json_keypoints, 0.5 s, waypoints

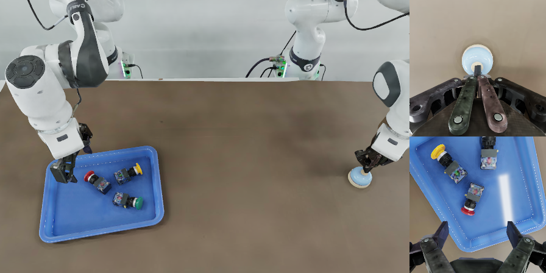R 596 -335 128, -1 0 -100, 97 -23 -1, 88. L 565 470 64, -2 -1 -100, 6 -100 1, 0. Camera 1040 -18 874, -59 1 -81, 1 100 1
{"right": {"points": [596.8, -335.4, 247.7, 542.8, -322.8, 128.3, 648.2, -348.2, 127.2]}, "left": {"points": [566.7, 470.5, 184.4, 565.2, 459.6, 64.5, 564.1, 479.8, 64.4]}}

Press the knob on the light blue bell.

{"right": {"points": [596.7, -335.3, 247.9, 542.6, -322.8, 128.4, 648.4, -348.2, 127.4]}, "left": {"points": [567.4, 470.5, 165.2, 568.0, 460.1, 45.3, 566.8, 480.4, 45.2]}}
